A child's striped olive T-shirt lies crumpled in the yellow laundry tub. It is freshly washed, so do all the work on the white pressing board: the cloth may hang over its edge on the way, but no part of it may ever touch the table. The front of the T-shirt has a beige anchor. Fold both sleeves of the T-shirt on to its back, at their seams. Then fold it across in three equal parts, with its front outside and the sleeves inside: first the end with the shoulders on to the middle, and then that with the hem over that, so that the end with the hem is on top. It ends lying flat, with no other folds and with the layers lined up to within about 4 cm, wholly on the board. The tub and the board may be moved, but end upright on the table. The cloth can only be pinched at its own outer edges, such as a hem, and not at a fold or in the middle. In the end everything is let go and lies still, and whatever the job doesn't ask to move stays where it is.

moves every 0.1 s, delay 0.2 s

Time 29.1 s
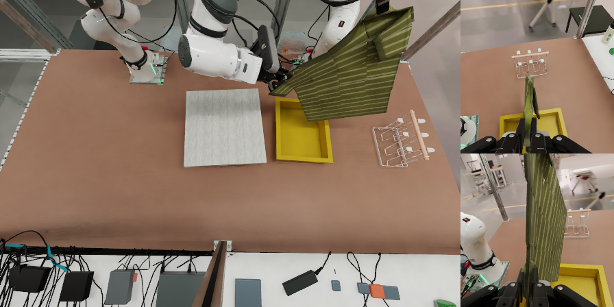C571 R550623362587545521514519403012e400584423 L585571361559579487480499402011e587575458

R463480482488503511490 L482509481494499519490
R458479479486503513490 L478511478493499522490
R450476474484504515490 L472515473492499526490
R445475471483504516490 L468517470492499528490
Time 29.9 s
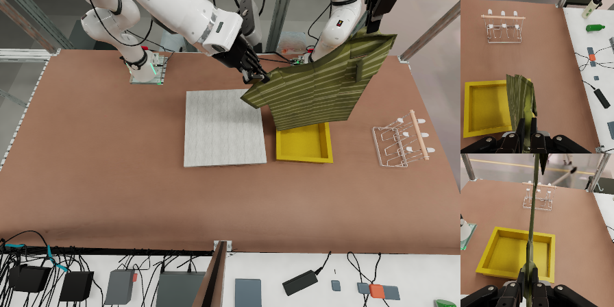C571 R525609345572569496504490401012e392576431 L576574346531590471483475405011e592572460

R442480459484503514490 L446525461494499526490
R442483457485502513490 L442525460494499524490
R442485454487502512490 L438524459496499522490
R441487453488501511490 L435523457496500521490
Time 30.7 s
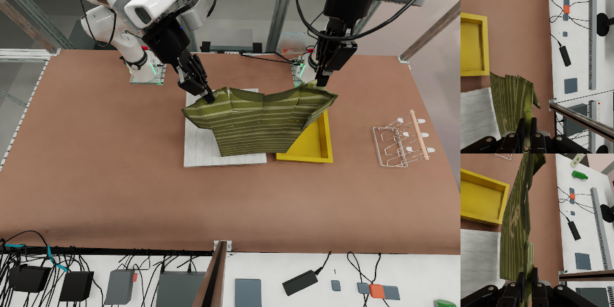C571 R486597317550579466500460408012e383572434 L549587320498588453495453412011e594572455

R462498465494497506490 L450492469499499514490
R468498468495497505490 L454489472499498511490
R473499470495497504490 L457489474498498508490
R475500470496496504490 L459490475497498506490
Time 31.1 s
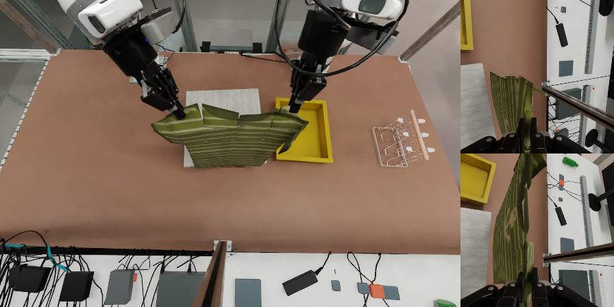C571 R470595305545580459501454411012e381572433 L535593308486587453500452412011e591575444

R485501477497496503490 L469488484498498505490
R495502483498496502490 L478485493499498504490
R503502489499496501490 L486480500500499505490
R506501492499496501490 L490478505501499506490
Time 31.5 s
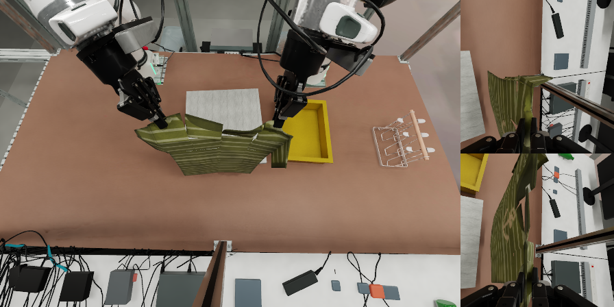C571 R462595299542579456501451413012e380572431 L526596300485585450501450413011e584581436

R506501493499496501490 L491478508501499506490
R505501493499496501490 L491479508502499506490
R505501493499496501490 L491481508501500506490
R505501495 L492485506501500505490
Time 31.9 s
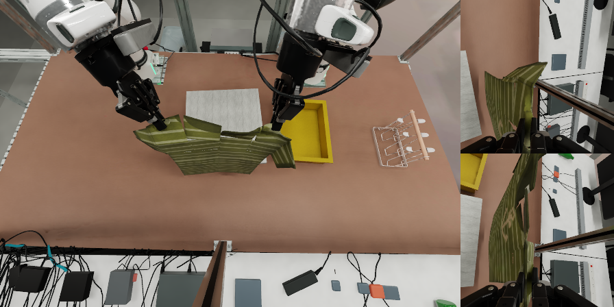C571 R462595298542579456502451413012e380572431 L525595298485585449502449414011e582582435

R505501497 L493491505500500503490
R505500500 L495496504
R503499503 L497499503
R502499504
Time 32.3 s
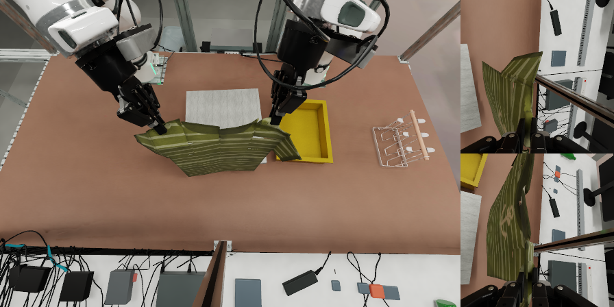C571 R462595296542580456505450414012e381573429 L524591300483585450505450414011e583582433

R501499504
R500500503
R499500503
R498500502
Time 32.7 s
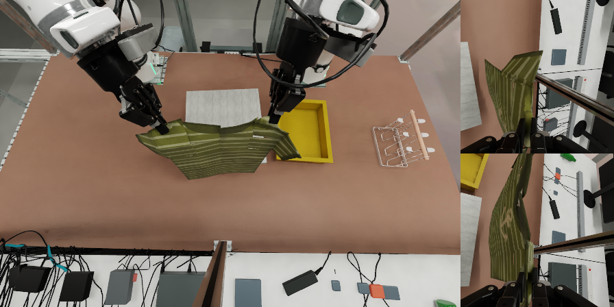C571 R463595296543579457505450414012e381574428 L523590300482585450505450414011e583582433

R498500502 L501502501
R498500502 L501502501
R499500503 L501502501
R499500503
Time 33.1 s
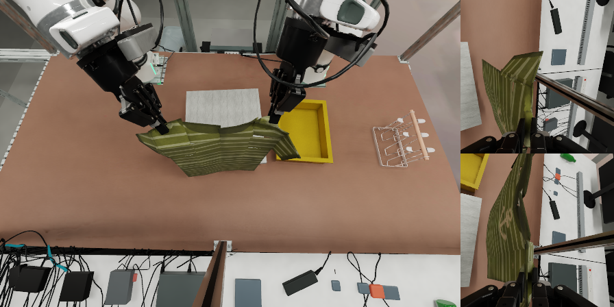C571 R463595296543579457505450413012e381574428 L523590300482585450505450414011e583582434

R499500503
R499500503
R499501502
R499501502 L501499498
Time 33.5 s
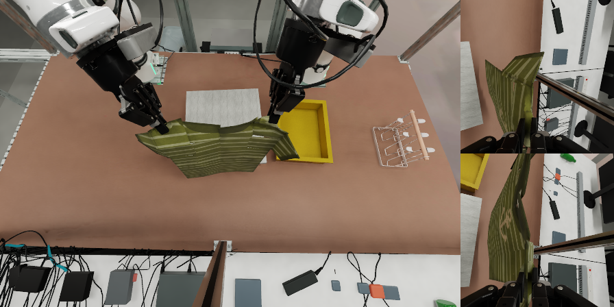C571 R463595296543579457505450413012e381573428 L523591301482585451505451413011e583582434

R499502501 L502499498
L502499498
L501499498
hold
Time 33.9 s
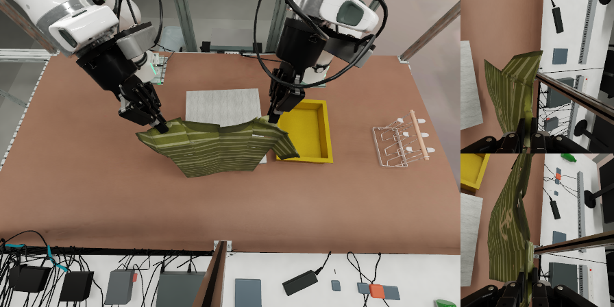C571 R463595297543580457505450413012e381573429 L523591301481585450505450413011e584582434

hold
hold
hold
hold
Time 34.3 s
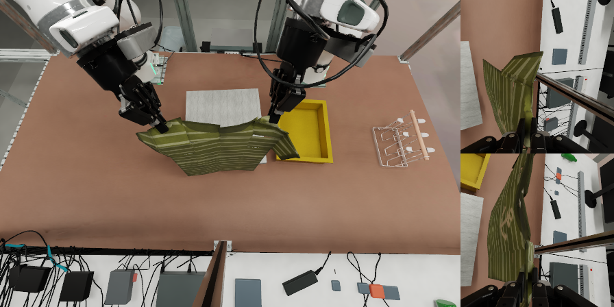C571 R463596297543580457506451413012e381573429 L523591300482585450505450413011e584582434

hold
hold
hold
hold
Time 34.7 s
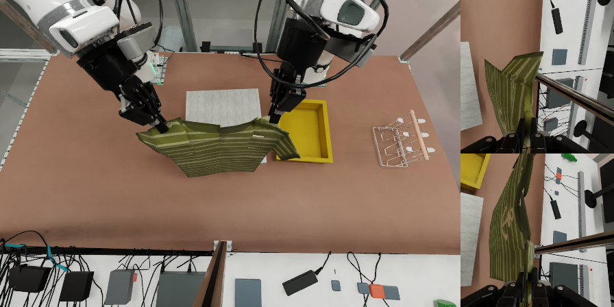C571 R463595297543580457506451413012e381573429 L523591300482585450505450413011e584582434

hold
hold
hold
hold
hold
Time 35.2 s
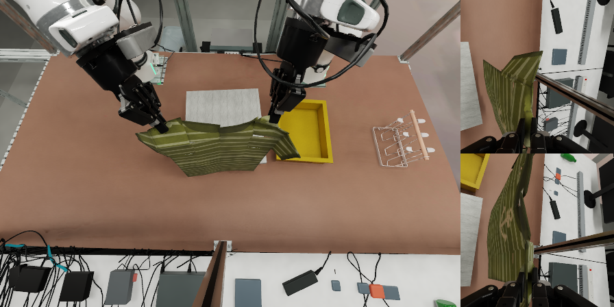C571 R463595297543579457505450413012e381573429 L523591300482585450505450414011e584582434

hold
hold
hold
L502500499
hold
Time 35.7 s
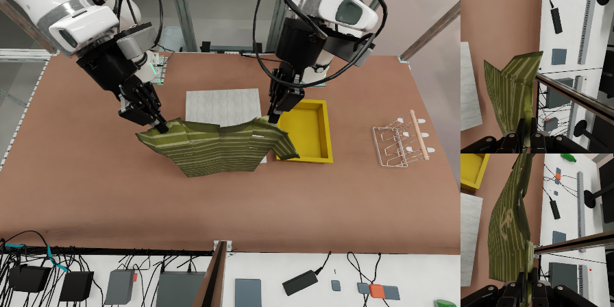C571 R463595297543579457505450413012e381573429 L523591300482585450505450414011e583582434

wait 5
R501507499502500500490 L501506500502500500490
R502514499 L502513500503500500490
R504529501506501501490 L503526502507500500490
R505541502509501501490 L504538504510500500490
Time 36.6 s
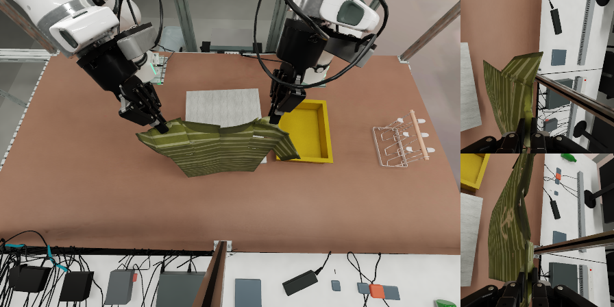C571 R463596297543580457505451413012e381573429 L523591300482585450505450414011e583582434

R506547514515501502490 L503545518516500501490
R506549526520501502490 L502547531520501502490
R503539547524501502490 L498538552525501504490
R501527562526502501490 L495529568527501505490
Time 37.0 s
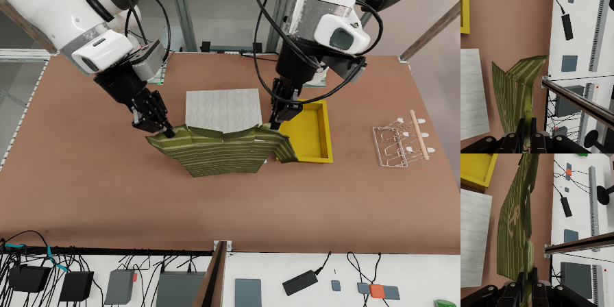C571 R463607299542584465507459409012e381574428 L526601302486590458505458409011e583583433

R498523573524502501490 L492525579525500506490
R494522579520503501490 L490524587522500507490
R492522571513503501490 L490526580516500508490
R491523563508503501490 L494530571512500507490
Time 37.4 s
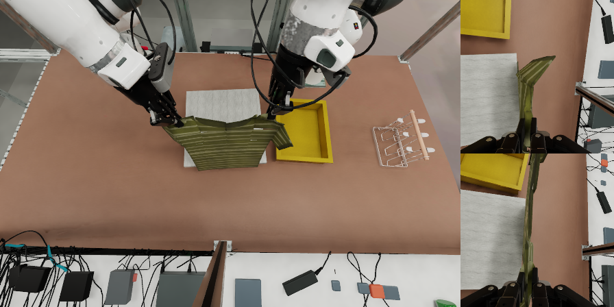C571 R465618314541590486508481402012e381573429 L526610316487597478504478402011e584581435

R491523554505503500490 L497534561509500506490
R493523547503503500490 L497537554507500506490
R494523544502503500490 L496540552507501505490
R495523542501503499490 L495542550506501505490
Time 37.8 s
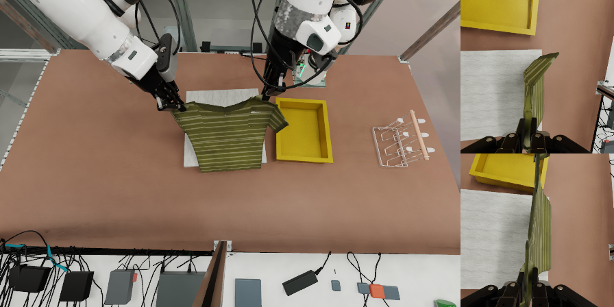C571 R463625331540591494508490401012e376569439 L525614333485598484506485401011e590574448

R496523542501503499490 L494544549506501504490
R496522542 L495545546505500503490
R495529551500502499490 L494552555504500502490
R495536559 L495558563502499502490
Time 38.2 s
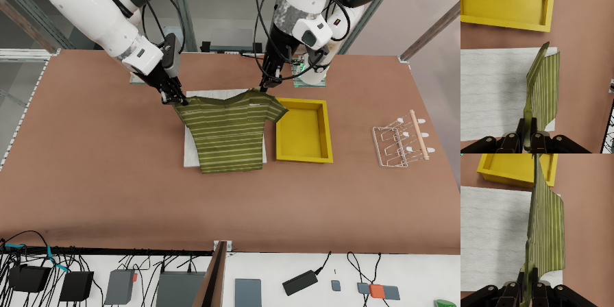C571 R462632341540591495508491401012e372566447 L524620346481597487505487401011e597570458

R494544566498502499490 L498564569
R493548570498502500490 L502567572497498499490
R492550569497502500490 L506569571495497499490
R491550567497502500490 L509570570495497499490
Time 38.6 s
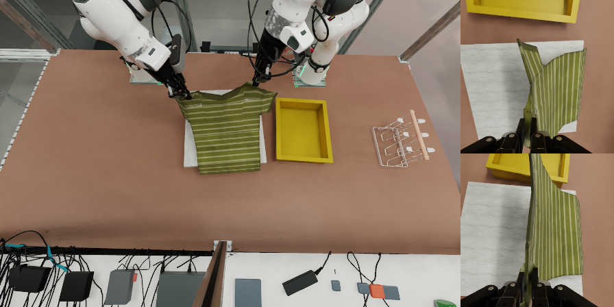C571 R462645356541591494508490401012e368565457 L520633362478597491503492400011e598571471

R492547561498503499490 L512570565495498499490
R492545557498503499490 L513569560496498499490
R494540548 L514567551
R496537541 L513566544
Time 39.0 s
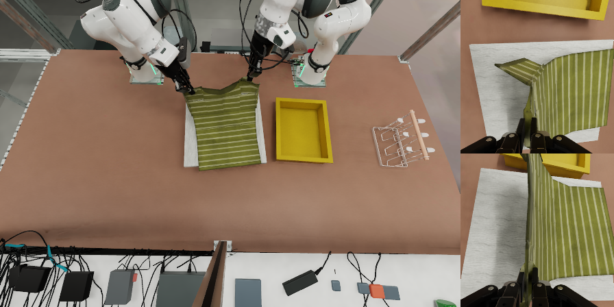C571 R460662374541591492508488401012e363565467 L518650382480597487504488401011e597577491

R498528526502501499490 L513559528503498501490
R501521514505501499490 L513552515506498501490
R503510494509501498490 L513538494511498502490
R506503477513500497490 L511528479516499504490
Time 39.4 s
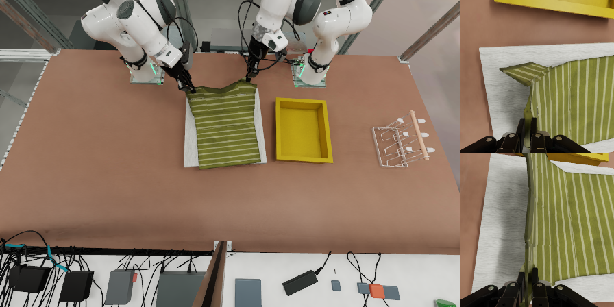C571 R458675385540591491506488401012e361565470 L519665392480597485504485401011e598582501

R508499463518499497490 L507520465521500505490
R511496453521499498490 L503514458525500506490
R512497447522499498490 L502511457528501506490
R511498445521499499490 L500508459528502506490
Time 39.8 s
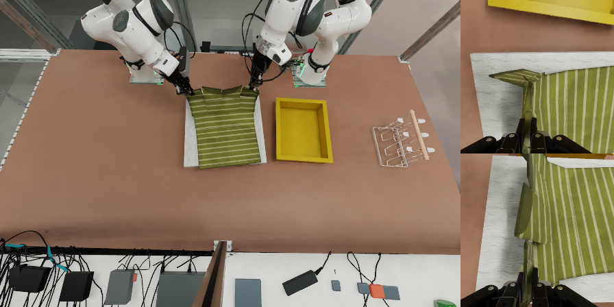C571 R456676382542591501505499400012e363565465 L523669384479597491507492401011e595579492

R509501454517499499490 L497506473524503506490
R507502464512499500490 L495505487520502506490
R506501475509499500490 L494503499516501505490
R505498482508499500490 L493504506513501503490
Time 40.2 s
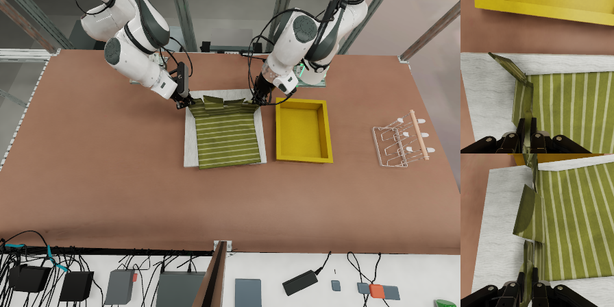C571 R458675369544588517505517401012e371566450 L525670367476597509507511401011e598570463

R504495488506498500490 L493504511510501502490
R504495491505499500490 L496505514507501500490
R504496494503499500490 L496507516505501499490
R504497496 L495507518504501499490
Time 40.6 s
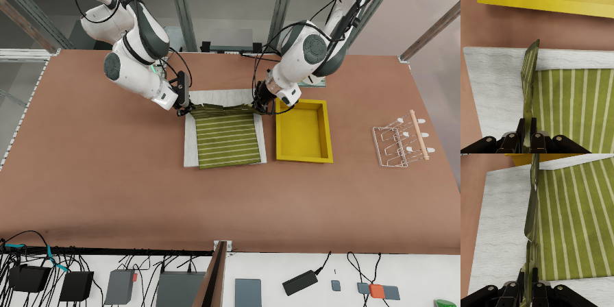C571 R459676365544587522505522403012e374567444 L525669363471594518506521402011e606568448

R503498497 L495507517504501499490
R503498497 L496507516504501499490e495501503
R503498496 L496507514503501499490
R502499496 L497506509
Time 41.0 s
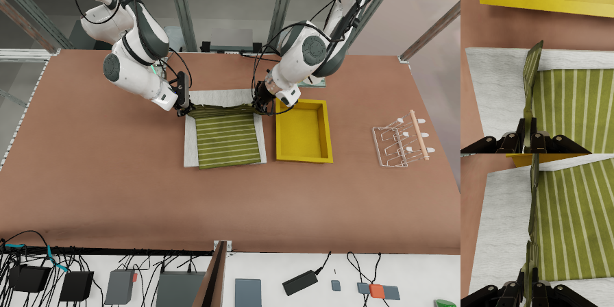C571 R459676364544587523505523403012e375567443 L524669364472594520505522403011e606568447

R501500497 L498505504
L500504501
L500502500
hold
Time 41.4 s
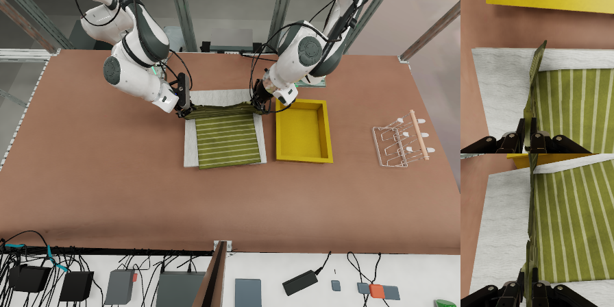C571 R460675363544586524506524403012e375568442 L523670367473594522505524403011e605569448

hold
hold
hold
hold
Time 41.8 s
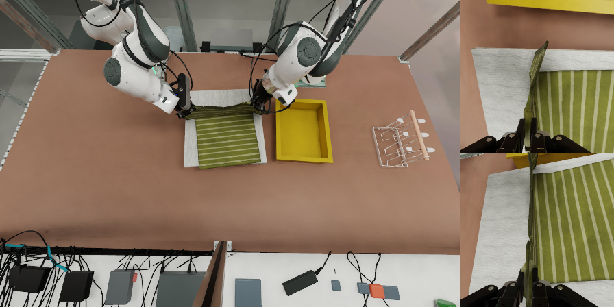C571 R460675363544586525506525403012e376568441 L523671367473594522505524403011e604569448

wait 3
Le513498491
Le517498486
Le520498484
L500494500e524497485
L500490500e524496488
L501489500e522497492
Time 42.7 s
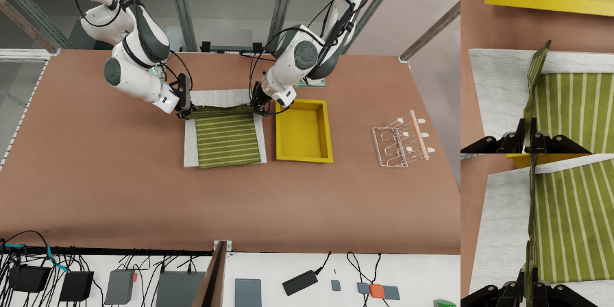C571 R460675363544586525505525403012e376568441 L523674367474594522506525403011e605569446

L501492501e517497495
L501498502
L500505502
R499501501 L500510503
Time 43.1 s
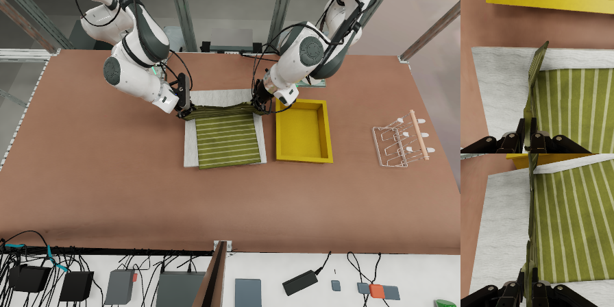C571 R460675363544586524505525403012e376568441 L523669366472593522505524403011e611568443

R499501501 L500510502
L500507500
L500504497
L500502496
